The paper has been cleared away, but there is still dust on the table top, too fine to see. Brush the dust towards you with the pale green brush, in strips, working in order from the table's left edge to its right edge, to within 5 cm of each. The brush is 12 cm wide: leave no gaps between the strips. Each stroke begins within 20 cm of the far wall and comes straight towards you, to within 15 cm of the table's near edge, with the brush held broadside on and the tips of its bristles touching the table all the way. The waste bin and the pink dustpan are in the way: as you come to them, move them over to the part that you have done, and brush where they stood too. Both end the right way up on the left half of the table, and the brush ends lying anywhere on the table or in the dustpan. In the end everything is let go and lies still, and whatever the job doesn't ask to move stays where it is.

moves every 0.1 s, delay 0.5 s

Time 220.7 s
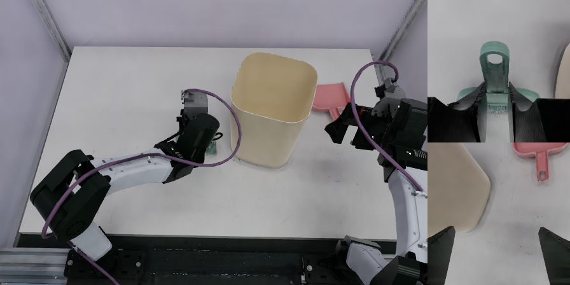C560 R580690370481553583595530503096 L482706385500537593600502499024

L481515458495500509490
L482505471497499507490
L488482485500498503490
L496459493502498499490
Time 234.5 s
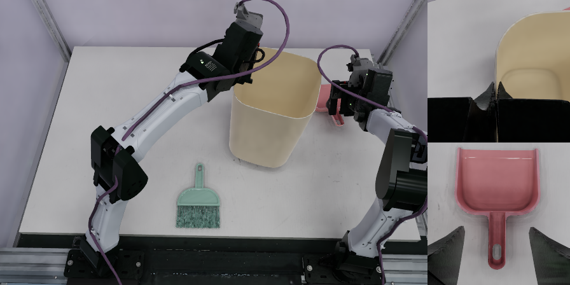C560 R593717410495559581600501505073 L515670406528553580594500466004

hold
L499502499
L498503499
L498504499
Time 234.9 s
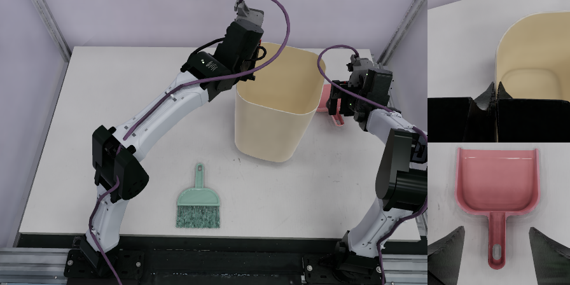C560 R593717410495559581600501505073 L516668407530549582594498467004

L498504499
L498503499
L498502499
hold
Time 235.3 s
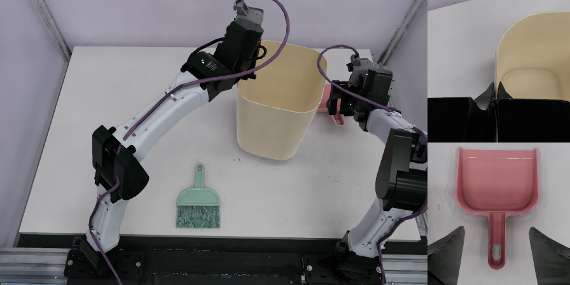C560 R593717410495559581600501505073 L517667408531548582594496467004

hold
L493500498500499501497
L487499497500497501497
L470497493500494500497
L453487490502491499497
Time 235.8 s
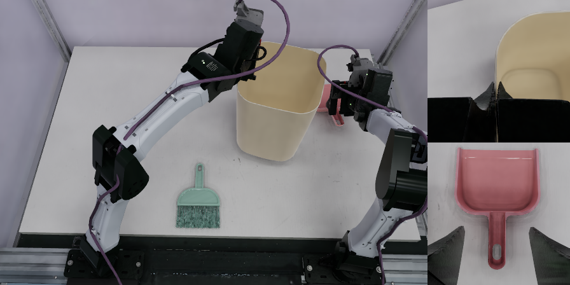C560 R593717410495559581600501505073 L517668408530549582594496467004

L432473486504487497497
L418465485506483497497
L414466486506482496497
L415470486506482496497
L418478485505483497497
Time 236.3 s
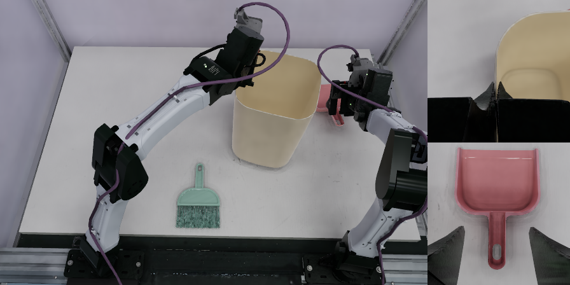C560 R593717410495559581600501505073 L514675406527554580595499469004

L419484484504483498497
L420488482504483498497
L420490482504483499497
L419490481503483499497
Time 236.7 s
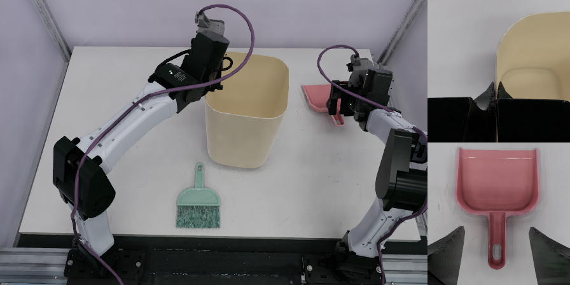C560 R593717410495559581600501505073 L490671402514553583599499484004

L420490481503483499497
L421492481503483500497
L422496479501485500497
L424500478500486501497
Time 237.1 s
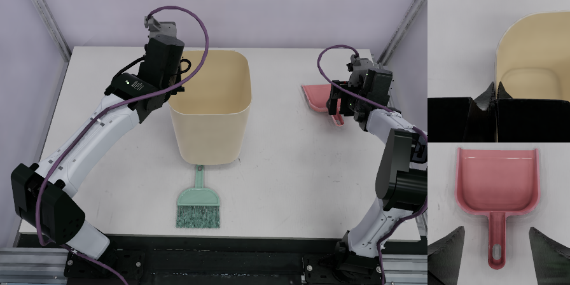C560 R593717410495559581600501505073 L465669397500552586600498501004

L425502478499487501497
L430504478498488501497
L434505480498490501497
L451510485498494501497
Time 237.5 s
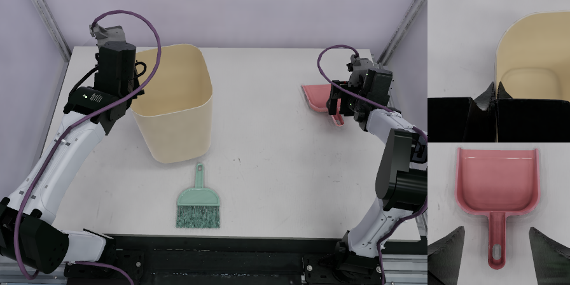C560 R593717410495559581600501505073 L438667392482549586597496522004

L464515489499497501497
L485516496
L498514501501505500497
L503508505503506501497
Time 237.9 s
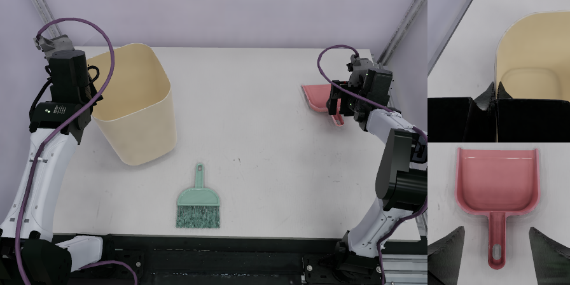C560 R593717410495559581600501505073 L412667386464548580590496543004

L504504506504505501497
L502499505504504501540
L502495505503504501540
L501495503502503501540
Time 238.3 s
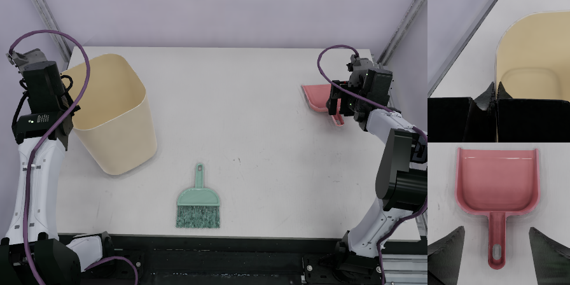C560 R593717410495559581600501505073 L399674381457551574586498551004

L501505499497503501515
L501510497494502501511
L501512496493502500505
L501512495493502500500
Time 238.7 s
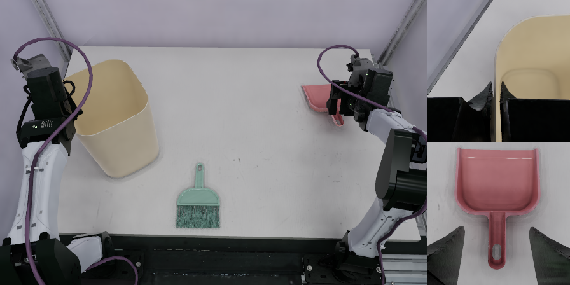C560 R593717410495559581600501505073 L400675382459549577587496549025

L501512495493502500500
L500511496494502501500
L500508497496501501500
L499505499497501501500
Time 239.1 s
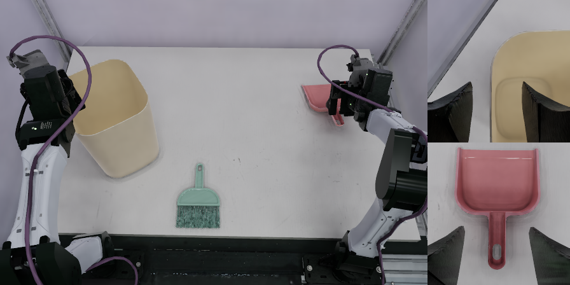C560 R593717410495559581600501505073 L400672384459544580587493548055

L499504500
L499503500
hold
hold
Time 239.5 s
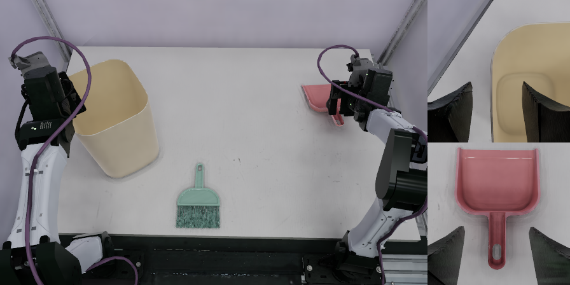C560 R593717410495559581600501505073 L400674383460547579588495547055

hold
R500506498 L500493500
R500511497 L500488500
R500522495 L500473500
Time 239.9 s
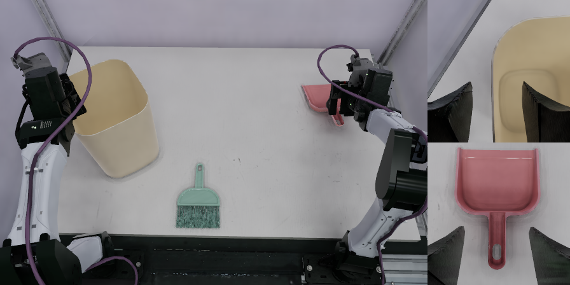C560 R593717410495559581600501505073 L400676382461549578588497547055

R500533494500499500500 L500457501
R500539495 L497444497
R501542498 L495442491
R501534500 L485460469492497498500
R502526502 L477478450483495496500
R502515502503499499492 L473518438479494495500
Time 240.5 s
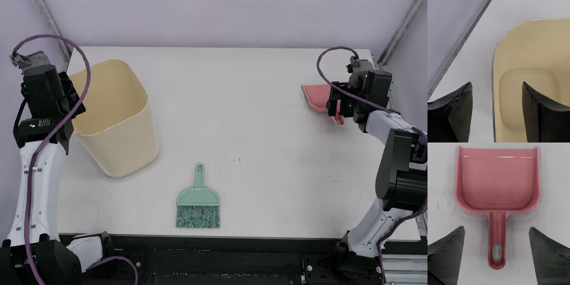C560 R592718410495559581600501505073 L400672382461549578588497547055

R502509502503499499492 L474549435478495493500
R501506500502499500460 L483577442480498492500
R501506499501499500460 L488582449485500491500
R501504498500499500460 L491576462491501493500
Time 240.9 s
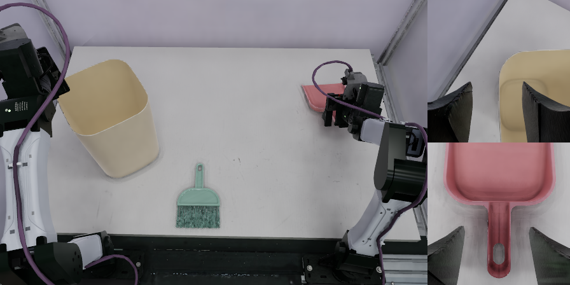C560 R592730408495561579600501505073 L396653380458546578587495549055

R501501497499499500469 L490569473496502496500
R501492496499499500474 L489554484500502498500
R500483496499499500474 L489543491502503500500
R500480497499499500474 L490525498504503502500
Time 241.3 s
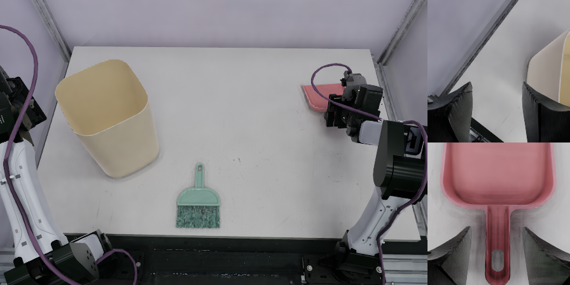C560 R592730409495558581600501505043 L385667361454564562581501559055

R501476497 L493514502505503503500
R501478500 L496503505505504503500
R502480502 L497497507505503503500
R502481504 L498495506504502503500
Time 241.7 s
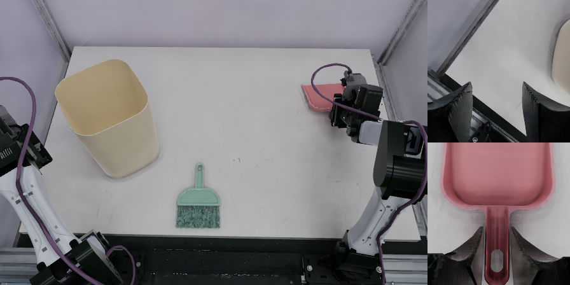C560 R592730409495558581600500505027 L382692348459575552579501561055

R502481505503499499490 L500497505503502502500
R502481505503499499490 L500498504503502502500
R502482505503499499490 L501498503503502501500
R502483504503499499490 L501498503
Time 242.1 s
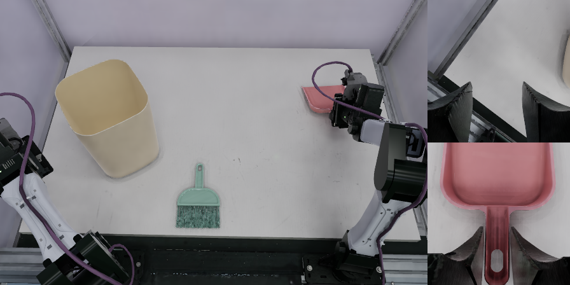C560 R592729408495561579600501505027 L380698346460575553580500561055

R502487504503499500490 L500498502
R501494502
hold
R499503499
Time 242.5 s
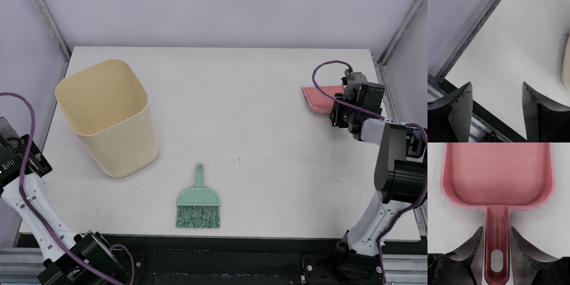C560 R592728408495561579600501505027 L380698347459574554580500560055

R500503499
R500503499
R501503499
R501503499
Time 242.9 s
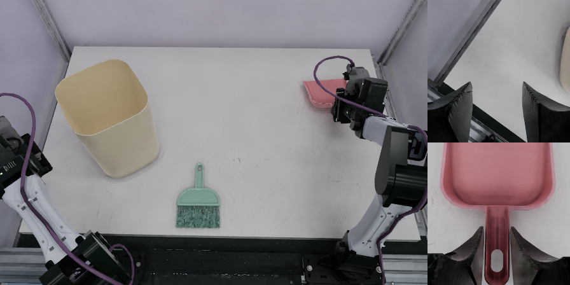C560 R592724409494558581600500507027 L380697348460572557581499559055

R501503499
R501503499
R500503499
R500503499
R500503499
R494502499
R488502500500499500490
R470501500500496500490
R455500500499493500490
R432498500499489500490
R420496499500487500490
R418495499500488500490
R419494499500490500490
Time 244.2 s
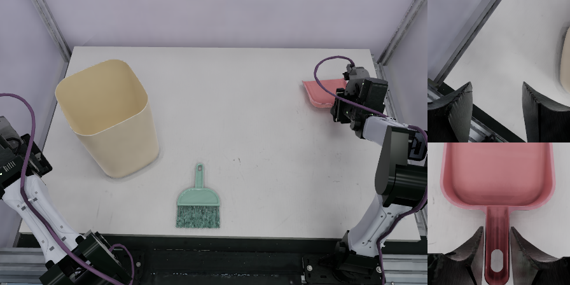C560 R592724409494558581600501507027 L380697348460572557581499559055

R421494502500491501490
R421493505500492501490
R421497507500492501490
R421504504498491500490
